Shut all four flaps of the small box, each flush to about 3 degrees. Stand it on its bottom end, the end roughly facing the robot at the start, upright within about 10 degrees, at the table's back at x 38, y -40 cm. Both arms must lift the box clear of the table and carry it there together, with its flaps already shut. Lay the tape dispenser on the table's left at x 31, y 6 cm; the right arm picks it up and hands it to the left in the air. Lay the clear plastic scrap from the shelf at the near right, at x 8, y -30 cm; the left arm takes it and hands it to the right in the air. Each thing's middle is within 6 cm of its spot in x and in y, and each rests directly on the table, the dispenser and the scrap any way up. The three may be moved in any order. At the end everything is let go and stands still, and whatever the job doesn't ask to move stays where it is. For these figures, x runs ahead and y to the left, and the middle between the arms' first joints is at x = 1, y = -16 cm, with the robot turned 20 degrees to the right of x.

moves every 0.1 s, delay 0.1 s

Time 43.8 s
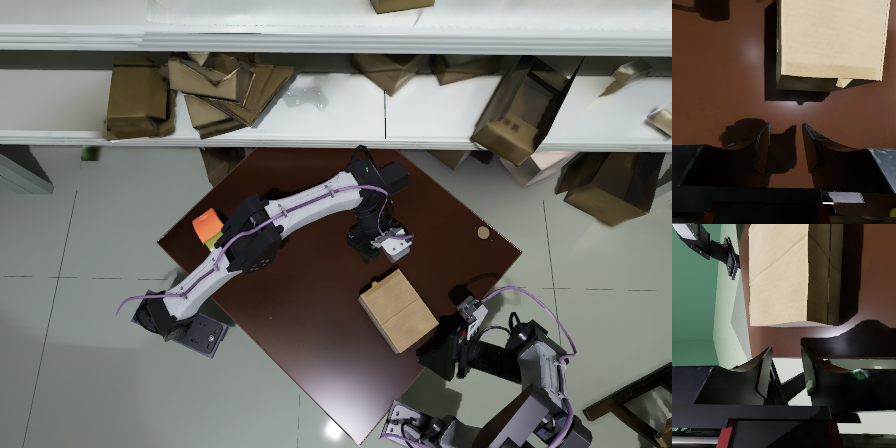C573 R544750253419549532559570541046 L522755305533569436420484442050

R511506514509502492500 L496492463479499506500
R513506513508502492500 L494491464480499506500
R513506513508502492500 L492490464480499506500
R513506513509502492500 L491490463480499507500
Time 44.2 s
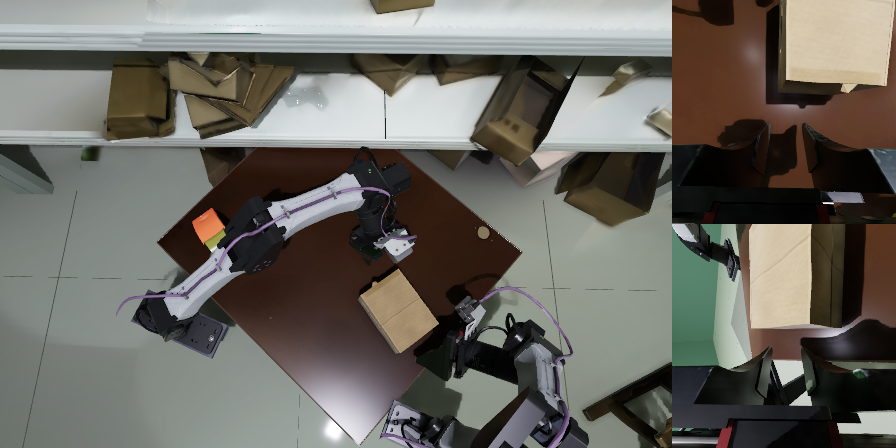C573 R544750253419549533559570540046 L523755305533569436420484442050

R513506513509501492500 L491490463480499507500
R512506511508501493500 L491490466481499506500
R510505509506501495500 L492491472483499505500
R508504506504501496500 L493492480486498503500
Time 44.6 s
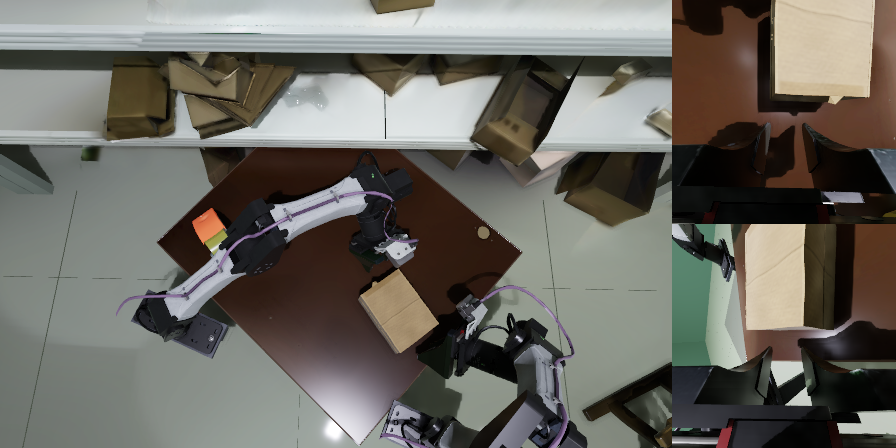C573 R546751255422551536562565544046 L522754299530565430420476444050

R505502504503500498500 L495494487489498502500
R503501502 L497496492493499501500
R502500501 L500496496496499500500
L501498499
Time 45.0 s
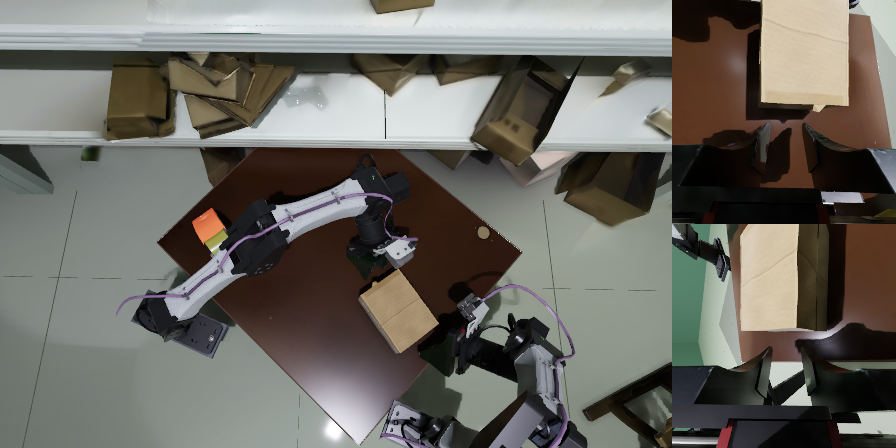C573 R546751256423552537564563545046 L521753296529559425422470446050

hold
hold
hold
hold
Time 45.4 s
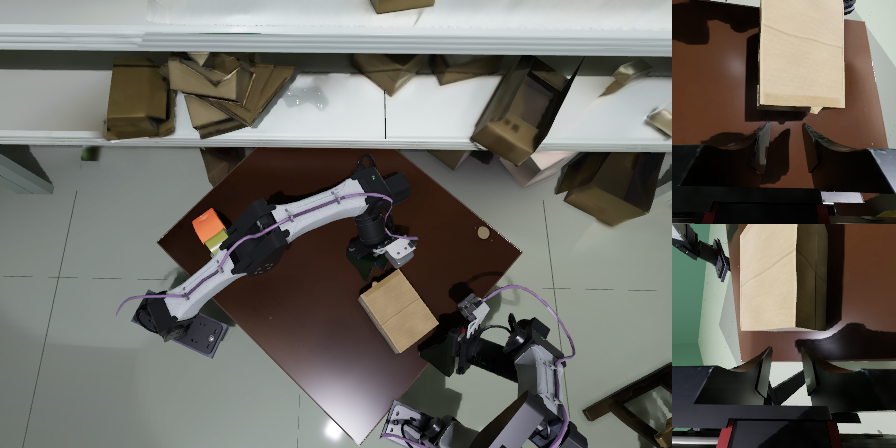C573 R547751256423552537564563545046 L521752295530558424422469446050

hold
hold
R496500505 L504500496
R493500509 L507500492
